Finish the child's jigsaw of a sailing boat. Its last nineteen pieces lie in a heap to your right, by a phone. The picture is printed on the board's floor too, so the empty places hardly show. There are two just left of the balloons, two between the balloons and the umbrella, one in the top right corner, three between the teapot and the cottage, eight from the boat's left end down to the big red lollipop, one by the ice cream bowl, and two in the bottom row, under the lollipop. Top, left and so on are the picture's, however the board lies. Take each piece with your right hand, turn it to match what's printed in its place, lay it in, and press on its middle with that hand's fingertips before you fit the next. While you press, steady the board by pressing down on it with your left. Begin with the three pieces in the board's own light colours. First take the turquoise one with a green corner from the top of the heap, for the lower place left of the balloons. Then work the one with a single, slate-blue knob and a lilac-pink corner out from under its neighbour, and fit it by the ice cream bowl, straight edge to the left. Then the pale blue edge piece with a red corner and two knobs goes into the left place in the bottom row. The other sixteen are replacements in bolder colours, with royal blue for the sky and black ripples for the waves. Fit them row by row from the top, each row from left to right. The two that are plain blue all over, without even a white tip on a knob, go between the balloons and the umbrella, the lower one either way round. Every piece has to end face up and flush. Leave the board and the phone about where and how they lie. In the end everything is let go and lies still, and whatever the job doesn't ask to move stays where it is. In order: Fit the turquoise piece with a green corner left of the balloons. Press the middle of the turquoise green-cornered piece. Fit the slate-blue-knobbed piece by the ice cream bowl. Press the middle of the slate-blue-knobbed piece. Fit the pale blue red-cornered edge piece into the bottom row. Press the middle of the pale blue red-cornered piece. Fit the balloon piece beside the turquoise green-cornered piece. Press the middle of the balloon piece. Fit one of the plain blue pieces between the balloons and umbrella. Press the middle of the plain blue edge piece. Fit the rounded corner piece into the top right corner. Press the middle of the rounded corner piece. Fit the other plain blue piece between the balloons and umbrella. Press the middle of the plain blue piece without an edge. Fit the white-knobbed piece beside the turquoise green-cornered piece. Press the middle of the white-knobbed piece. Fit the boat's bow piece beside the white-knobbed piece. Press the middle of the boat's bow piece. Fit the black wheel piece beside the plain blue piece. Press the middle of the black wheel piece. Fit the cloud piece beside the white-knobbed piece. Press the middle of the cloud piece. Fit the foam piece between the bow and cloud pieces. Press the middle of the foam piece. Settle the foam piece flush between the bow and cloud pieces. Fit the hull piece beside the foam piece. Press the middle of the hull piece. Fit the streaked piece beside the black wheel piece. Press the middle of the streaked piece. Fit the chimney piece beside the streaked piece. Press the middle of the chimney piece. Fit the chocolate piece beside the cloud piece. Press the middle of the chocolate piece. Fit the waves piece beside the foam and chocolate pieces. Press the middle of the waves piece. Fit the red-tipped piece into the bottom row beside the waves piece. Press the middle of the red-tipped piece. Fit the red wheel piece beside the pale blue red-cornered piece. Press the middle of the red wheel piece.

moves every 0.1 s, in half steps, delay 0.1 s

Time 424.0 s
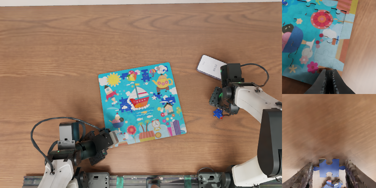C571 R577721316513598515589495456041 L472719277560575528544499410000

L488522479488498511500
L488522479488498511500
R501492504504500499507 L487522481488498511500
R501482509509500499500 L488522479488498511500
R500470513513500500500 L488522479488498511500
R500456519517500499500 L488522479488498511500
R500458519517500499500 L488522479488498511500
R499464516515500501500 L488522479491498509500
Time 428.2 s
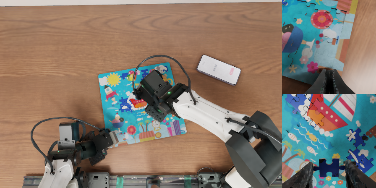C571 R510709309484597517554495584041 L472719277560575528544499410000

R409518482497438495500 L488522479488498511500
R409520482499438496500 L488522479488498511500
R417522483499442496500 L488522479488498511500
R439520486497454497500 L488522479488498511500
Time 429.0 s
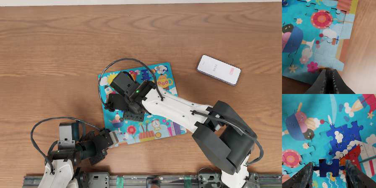C571 R488712307480598508510494599041 L472719277560575528544499410000

R468524487497464497500 L488522479488498511500
R472524489497460495500 L488522479488498511500
R474524489497458495500 L488522479488498511500
R480526489497466497500 L488522479488498511500
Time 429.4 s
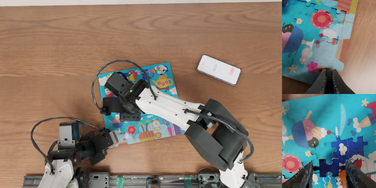C571 R484713306480598505495493600041 L472719277560575528544499410000

R485530489498478499500 L488522479488498511500
R489530490496486499500 L488522479488498511500
R491530491496490499500 L488522479488498511500
R496532488495490496500 L488522479488498511500
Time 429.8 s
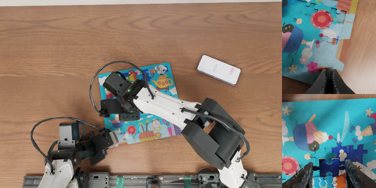C571 R482714306479598504486492599041 L472719277560575528544499410000

R496530488495492496500 L488522479488498511500
R496528488495492496500 L488522479489498509500
R496528488495494496500 L488522479488498511500
R496528488495494496500 L488522479488498511500
R496528488495494496500 L488522479488498511500
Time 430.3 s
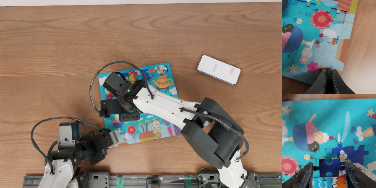C571 R482715306479598504485493599041 L472719277560575528544499410000

R497520491497494497500 L488522479488498511500
R495508496 L488522479488498511500
R496500501 L488522479488498511500
R496498501 L488522479488498511500
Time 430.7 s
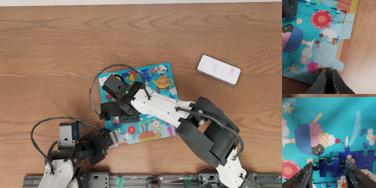C571 R482718304481598502483495598041 L472719277560575528544499410000

R497498501 L488522479488498511500
R497498503 L488522479488498511500
R497498503 L488522479488498511500
L488522479488498511500
L488522479488498511500
L488522479488498511500
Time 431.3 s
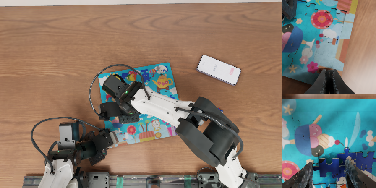C571 R482718305481598502482495598041 L472719277560575528544499410000

L488522479488498511500
R500502500 L488522479489498509500
R501506498 L488522479488498511500
R499510497 L488522479488498511500
R501512496 L488522479488498511500
R504512495 L488522479489498509500
R504510495 L488522479488498511500
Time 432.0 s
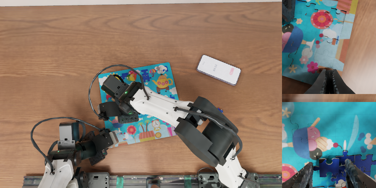C571 R481718305480598502482494598041 L472719277560575528544499410000

R506508494 L488522479488498511500
R506508494 L488522479488498511500
R506508496 L488522479489498509500
R508508496 L488522479488498511500
R508506494 L488522479488498511500
R508506494 L488522479488498511500
R508508494 L488522479490498511500
R508506494 L488522479488498511500
R508506496 L488522479488498511500
R505504497 L488522479488498511500
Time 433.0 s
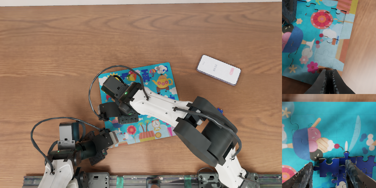C571 R481719305480598502482494598041 L472719277560575528544499410000

R503502499 L488522479488498511500
L488522479488498511500
L488522479488498511500
L488522479488498511500
L488522479488498511500
R501500498 L488522479488498511500
L488522479488498511500
L488522479488498511500
L488522479488498511500
L488522479488498511500
L488522479488498511500
L488522479488498511500
L488522479488498511500
L488522479488498511500
L488522479488498511500
L488522479488498511500
L488522479488498511500
L488522479488498511500
L488522479488498511500
L488522479488498511500
L488522479488498511500
L488522479488498511500
L488522479488498511500
R501500503 L488522479488498511500
R503500503 L488522479489498509500
R503500503 L488522479488498511500
R505500504 L488522479488498511500
R503498505 L488522479488498511500
R503498505 L488522479490498511500
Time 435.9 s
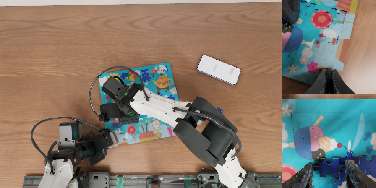C571 R481720304481598502482495598041 L472719277560575528544499410000

R503498505 L488522479488498511500
R503498505 L488522479488498511500
R501498504 L487522481488498511500
R501496504 L488522479488498511500
R499498502 L488522479488498511500
L488522479490498511500
L488522479491498509500
L488522479490498511500
L488522479488498511500
L488522479488498511500
L488522479488498511500
L488522479488498511500
L488522479488498511500
R499498502500500500514 L488522479488498511500
R500500500500500500509 L488522479488498511500
R498494499501500503500 L488522479488498511500
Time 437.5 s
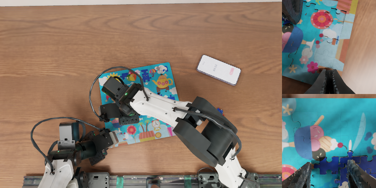C571 R482720304481598502482495598049 L472719277560575528544499410000

R496488499 L488522479488498511500
R493488496 L488522479488498511500
R489488494 L488522479488498511500
R491488495 L488522479488498511500
R492488497 L488522479488498511500
R492488499 L488522479489498509500
R492488499 L488522479488498511500
R492488499 L488522479488498511500
R492488499 L488522479488498511500
R494488500 L488522479488498511500
R494488500 L488522479488498511500
R494488500 L488522479488498511500
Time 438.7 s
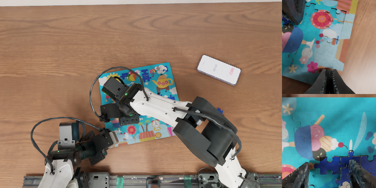C571 R482720304481598501482495598051 L472719277560575528544499410000

R494488500 L488522479488498511500
R494490500 L488522479488498511500
R496494501 L488522479488498511500
L488522479488498511500
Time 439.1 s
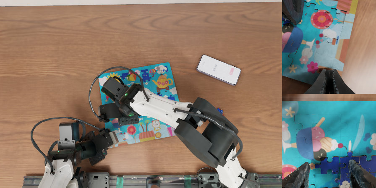C571 R481719304480598502482494598051 L472719277560575528544499410000

L488522479488498511500
L487522481490498511500
L488522479489498509500
L488522479488498511500
L488522479488498511500
L488522479488498511500
L488522479488498511500
L488522479488498511500
L488522479488498511500
L488522479488498511500
L488522479488498511500
R500500500500500500460 L488522479488498511500
R500500500500500500460 L488522479488498511500
R500502500500500500471 L488522479488498511500
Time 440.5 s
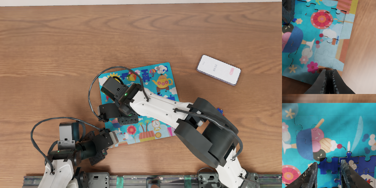C571 R481719304480598502482494598021 L472719277560575528544499410000

R501506498499500497489 L488522479488498511500
R503508499 L488522479488498511500
R503512497 L488522479488498511500
R508520496497500497500 L488522479490498511500
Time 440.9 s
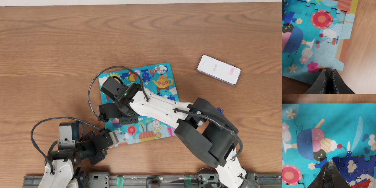C571 R481718304480598502482494598000 L472719277560575528544499410000

R508524494 L488522479488498511500
R511530493496500494500 L488522479488498511500
R513536494494500492500 L488522479488498511500
R513536492494500492500 L488522479488498511500
R513540492494500492500 L488522479488498511500
R513544492492500491500 L488522479488498511500
R513544492492500491500 L488522479488498511500
R513544492494500492500 L488522479491498509500
R513542492494500492500 L488522479489498509500
R513542492494500492500 L488522479488498511500
R513542492494500492500 L488522479488498511500
R513542492494500492500 L488522479488498511500
R513536492494500492500 L488522479488498511500
R511526493496500494500 L488522479488498511500
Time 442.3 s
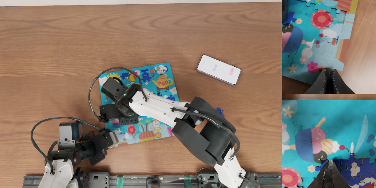C571 R481720303481598501482495598000 L472719277560575528544499410000

R511526493496500494500 L488522479488498511500
R511524493496500494500 L488522479489498509500
R511524493496500494500 L488522479488498511500
R511524493496500494500 L488522479488498511500
R511524493496500494500 L488522479488498511500
R511524493496500494500 L488522479491498509500
R511524493496500494500 L488522479488498511500
R511524493496500494500 L488522479488498511500
R511524493496500494500 L488522479488498511500
R511524493496500494500 L487522481490498511500
R505508497499500497500 L488522479488498511500
R497490501501500503500 L488522479488498511500
R492476504504500506500 L488522479488498511500
R489460507506500508500 L488522479490498511500
R487450508507500511500 L488522479488498511500
R486442510508500513500 L487522481488498511500
R511432510509514511540 L488522479488498511500
R536424512509528509540 L488522479488498511500
R563424513508536509534 L488522479489498509500
R577434515508536509512 L488522479491498509500
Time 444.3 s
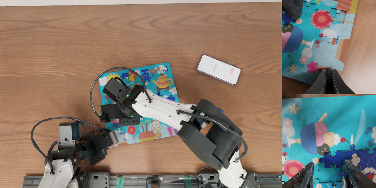C571 R484716302481598503487494599042 L472719277560575528544499410000

R590446521506536506506 L488522479488498511500
R571454520505528504500 L488522479488498511500
R568458516506528506500 L488522479488498511500
R576462513504528506500 L488522479490498511500
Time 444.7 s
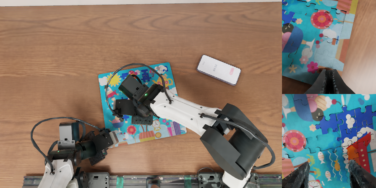C571 R496712304481598507503494600051 L472719277560575528544499410000

R590462513505530504500 L488522479491498509500
R571462515507526504500 L488522479488498511500
R571464513507524504500 L488522479488498511500
R579470509507526504500 L488522479488498511500
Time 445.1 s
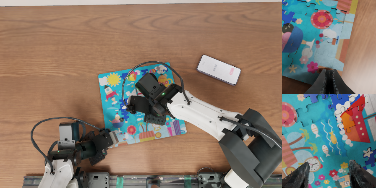C571 R508711304483598509516494598051 L472719277560575528544499410000

R591472511505530504500 L488522479488498511500
R570472511507524504500 L488522479489498509500
R570474511507524504500 L488522479488498511500
R580478508505526504500 L488522479488498511500
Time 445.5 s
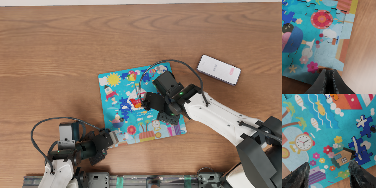C571 R521710305485598511529494595051 L472719277560575528544499410000

R592478509505530504500 L488522479488498511500
R571478509505522504500 L488522479489498509500
R570482504505522504500 L488522479488498511500
R578486501504522501500 L488522479488498511500
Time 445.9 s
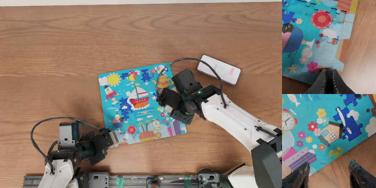C571 R533709307486598513543494590051 L472719277560575528544499410000

R590490501504524501500 L488522479488498511500
R570488500506518502500 L488522479488498511500
R568492497505516504500 L488522479488498511500
R574494499505518504500 L488522479489498509500
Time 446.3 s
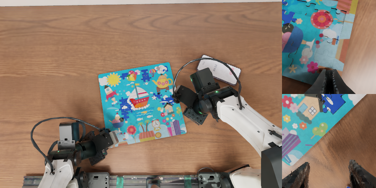C571 R546710307489598514555494583051 L472719277560575528544499410000

R585496503505522504500 L488522479488498511500
R562492504506516502500 L488522479488498511500
R556496502508514503500 L488522479488498511500
R554500503508516503500 L488522479488498511500
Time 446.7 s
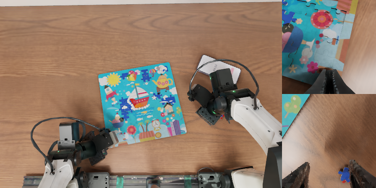C571 R558712307491599514566495575051 L472719277560575528544499410000

R557502500505518504500 L488522479488498511500
R546500501505514504500 L488522479488498511500
R532498500505508504500 L488522479488498511500
R524504497503512503500 L488522479489498509500
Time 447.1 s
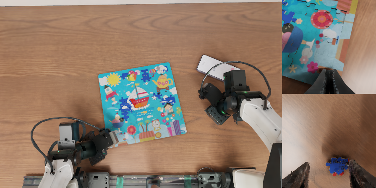C571 R567713308492598516573494568051 L472719277560575528544499410000

R520506496501516503500 L488522479488498511500
R519510494501518503500 L488522479488498511500
R519510494499520502500 L488522479488498511500
R517506493499518502500 L488522479488498511500
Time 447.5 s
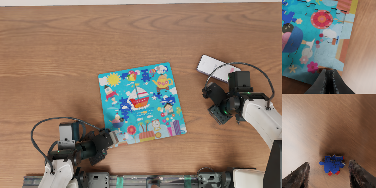C571 R569715309493598518577494563051 L472719277560575528544499410000

R513508494500514500500 L488522479490498511500
R511510493502510501500 L488522479488498511500
R509510492500506500500 L488522479488498511500
R509508491 L488522479488498511500
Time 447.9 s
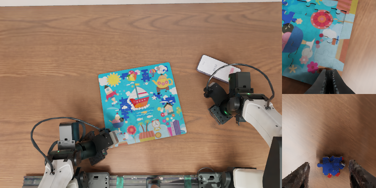C571 R570717309493598518580495559051 L472719277560575528544499410000

R508502494 L488522479488498511500
R508500494 L487522481488498511500
R508498494 L488522479488498511500
R508498494 L488522479488498511500
R508498494 L488522479490498511500
R508498494 L488522479490498511500
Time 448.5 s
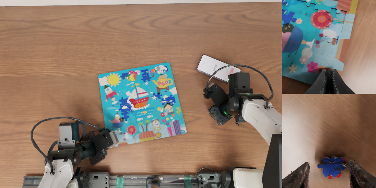C571 R570718308493598517580495559051 L472719277560575528544499410000

R506496496 L487522481490498511500
R504494499 L488522479488498511500
R503492503 L488522479488498511500
R503492505 L488522479488498511500
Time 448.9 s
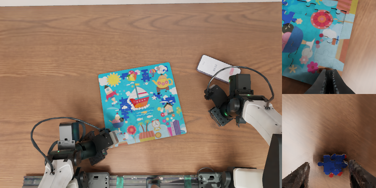C571 R571718307493598516581496558051 L472719277560575528544499410000

R501494503 L488522479488498511500
L488522479488498511500
L488522479488498511500
L488522479488498511500
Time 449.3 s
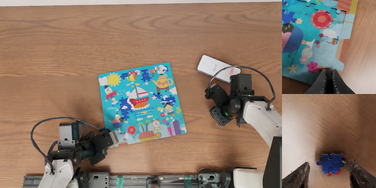C571 R571717308494598518581495558051 L472719277560575528544499410000

L488522479488498511500
R502506501500502500500 L488522479488498511500
R504510501 L487522481488498511500
R504512499 L488522479488498511500
R503518497 L488522479488498511500
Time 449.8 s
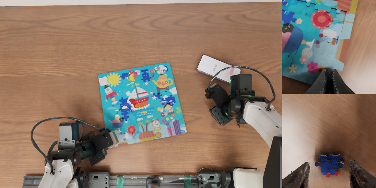C571 R572718308494598519582494557051 L472719277560575528544499410000

R502522494 L488522479489498509500
R500520494 L488522479490498511500
R499518491494500500500 L488522479488498511500
R500514494 L488522479488498511500
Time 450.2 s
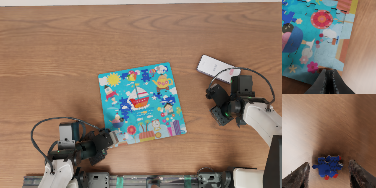C571 R572719309494598521582493557051 L472719277560575528544499410000

R500514494 L488522479490498511500
R498512493 L488522479490498511500
R498512493 L488522479490498511500
R500510494 L488522479488498511500
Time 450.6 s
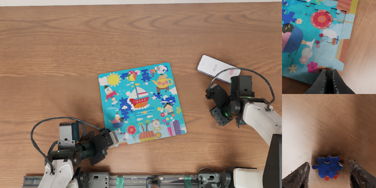C571 R572719308494598520582493557051 L472719277560575528544499410000

R499506496 L488522479488498511500
R499504497 L487522481488498511500
L488522479488498511500
L488522479488498511500
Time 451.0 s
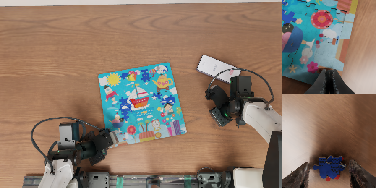C571 R572720308494598518582494557051 L472719277560575528544499410000

L488522479488498511500
L488522479488498511500
R500500500500500500487 L488522479488498511500
R500500500500500500487 L488522479488498511500
R500500500500500500493 L488522479488498511500
L487522481488498511500
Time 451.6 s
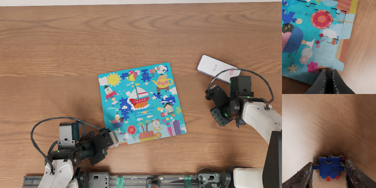C571 R572720308494598518582494557041 L472719277560575528544499410000

L488522479488498511500
L488522479488498511500
R500490506504500499500 L488522479491498509500
R501482511509500499500 L488522479491498509500
R501468517515500499500 L488522479488498511500
R501456523522500499500 L488522479488498511500
R499460521517500499500 L488522479489498509500
R500474513511500499500 L488522479491498509500
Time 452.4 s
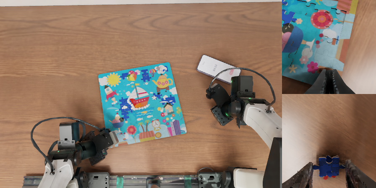C571 R572717309495597523582491556041 L472719277560575528544499410000

R499484508506500500500 L488522479488498511500
R500486506 L488522479488498511500
R500486506 L488522479489498509500
R500486506 L488522479490498511500
R498488506 L488522479488498511500
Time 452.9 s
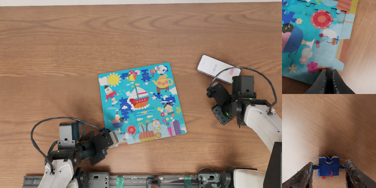C571 R572716310495597526582490556041 L472719277560575528544499410000

R499494504 L488522479489498509500
L488522479490498511500
L488522479488498511500
L488522479488498511500
L488522479488498511500
L487522481491498509500
R477488499499506502500 L488522479489498509500
R456480498497510501500 L488522479488498511500
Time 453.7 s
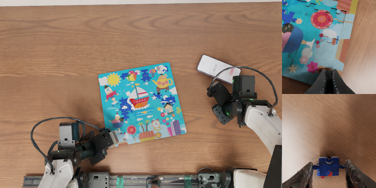C571 R572715311495596527582489555041 L472719277560575528544499410000

R433474499497514501500 L488522479488498511500
R423472508499518502500 L488522479489498509500
R421468516504520501500 L488522479488498511500
R418470517504522501500 L488522479488498511500
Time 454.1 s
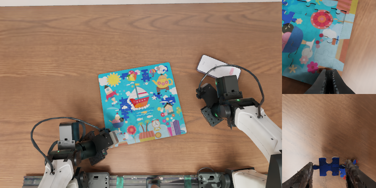C571 R561713308495597523584492554041 L472719277560575528544499410000

R420474513502524501500 L488522479488498511500
R418480513502524501500 L488522479488498511500
R418488511500524500500 L488522479490498511500
R417494508498524499500 L488522479490498511500
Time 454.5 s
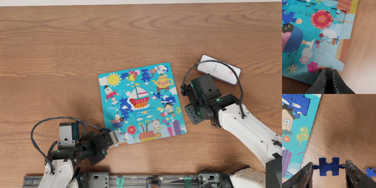C571 R546709308496597524587492549041 L472719277560575528544499410000

R417494508498524499500 L488522479488498511500
R415496510498522499500 L488522479488498511500
R415498510499522502500 L488522479488498511500
R413498509499522502500 L488522479488498511500
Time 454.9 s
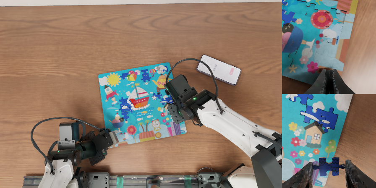C571 R532709307497597522590493543041 L472719277560575528544499410000

R412502505500520500500 L488522479488498511500
R410504506500520500500 L488522479488498511500
R411506506500520500500 L488522479488498511500
R411508506500520500500 L487522481488498511500
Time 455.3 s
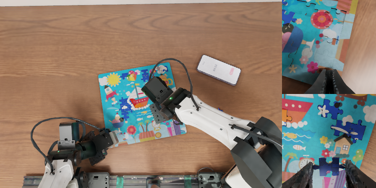C571 R518709307498598521593494537041 L472719277560575528544499410000

R411510506500518500500 L488522479488498511500
R410514504500518500500 L488522479488498511500
R417518504500518500500 L488522479488498511500
R427520503500516500500 L488522479488498511500
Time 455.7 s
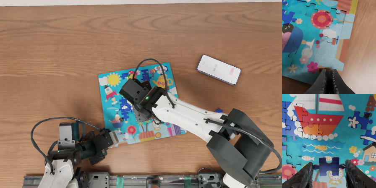C571 R503710306498598520595495530041 L472719277560575528544499410000

R442520504501514498500 L488522479488498511500
R452520505501512498500 L488522479488498511500
R465516505501508498500 L488522479488498511500
R471516505501508498500 L488522479488498511500
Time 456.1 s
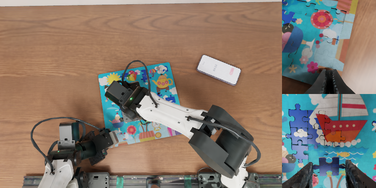C571 R495712306498598520597497524041 L472719277560575528544499410000

R473518504501508498500 L487522481490498511500
R474520502501508498500 L488522479488498511500
R477520501499508497500 L488522479488498511500
R482518503499506496500 L488522479488498511500
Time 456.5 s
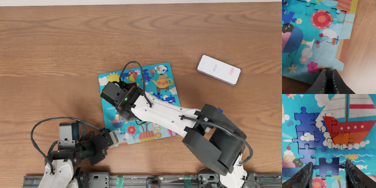C571 R492714306499598519598498519041 L472719277560575528544499410000

R486518504 L488522479488498511500
R489522503 L487522481490498511500
R489522503 L488522479488498511500
R491524501 L488522479488498511500
